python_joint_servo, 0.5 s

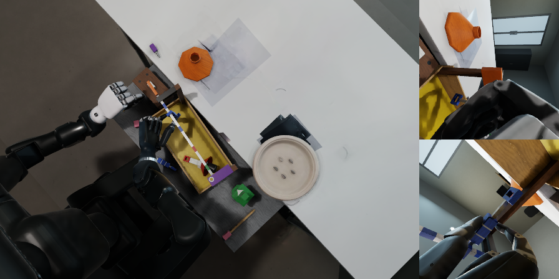R joints -77 -6 106 5 -113 -2 39, 451 149 92, 99 16 -2, -14 75 -65, 17, tips -6 88 178, -15 128 187, -23 87 125, -40 84 125, -57 84 116. L joints -4 25 -13 -4 74 5 42, 420 240 145, 91 -35 -22, 20 -10 97, 0, tips 21 106 167, 22 136 171, 26 104 118, 46 107 114, 62 108 107. Camera 437 -63 1102, 6 8 -100, 80 -61 0
right.servo_j([-1.351, -0.104, 1.856, 0.095, -1.980, -0.030, 0.672])
right.gripper.move(0.017)
right.move_thumb(-0.006, 0.088, 0.178)
right.move_index(-0.015, 0.128, 0.187)
right.move_middle(-0.023, 0.087, 0.125)
right.move_ring(-0.040, 0.084, 0.125)
right.move_little(-0.057, 0.084, 0.116)
left.servo_j([-0.075, 0.440, -0.230, -0.071, 1.285, 0.086, 0.734])
left.gripper.move(0.000)
left.move_thumb(0.021, 0.106, 0.167)
left.move_index(0.022, 0.136, 0.171)
left.move_middle(0.026, 0.104, 0.118)
left.move_ring(0.046, 0.107, 0.114)
left.move_little(0.062, 0.108, 0.107)

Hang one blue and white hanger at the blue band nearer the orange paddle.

right.servo_j([-1.353, -0.101, 1.851, 0.100, -1.975, -0.032, 0.676])
right.gripper.move(0.000)
right.move_index(-0.015, 0.127, 0.187)
left.move_thumb(0.021, 0.105, 0.167)
